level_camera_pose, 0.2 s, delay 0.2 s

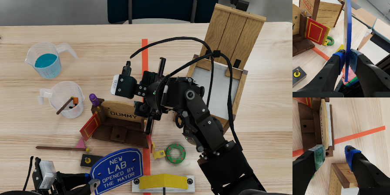R -15 659 314, -40 83 39, 22 -33 92, 28. L -107 686 124, 90 17 41, 44 -39 -81, 5. Camera 865, 0 90 43, 100 0 0
R496665329460583539522467592028 L473671281590517541544461419005

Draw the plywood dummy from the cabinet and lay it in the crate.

R489670330464591518518488598028 L473671281590517540544461419000
